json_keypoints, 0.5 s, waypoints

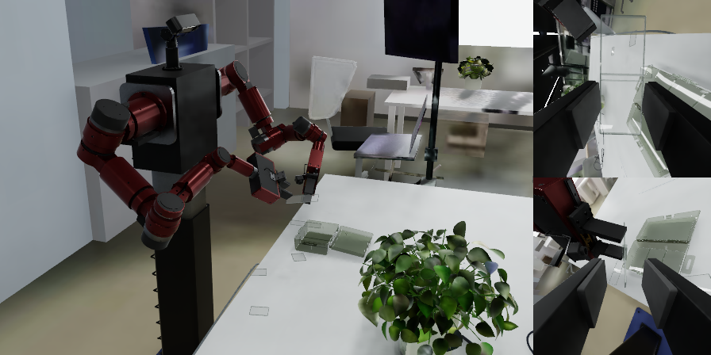R 418 -52 199, 51 65 -56, 42 -76 -50, 33. L 473 19 161, 10 -88 -47, -24 44 -87, 39. Camera 946 -1676 866, -32 88 -34, 94 34 0
{"right": {"points": [356.9, -130.7, 266.2, 407.5, -32.4, 212.7, 429.4, -72.3, 186.1]}, "left": {"points": [461.9, 123.8, 217.9, 466.3, 31.4, 136.0, 480.4, 5.6, 186.9]}}

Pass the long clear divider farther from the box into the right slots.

{"right": {"points": [363.9, -122.6, 257.8, 416.7, -28.3, 201.7, 434.0, -59.0, 181.2]}, "left": {"points": [462.0, 123.8, 218.1, 467.0, 30.5, 138.0, 479.9, 6.6, 185.2]}}
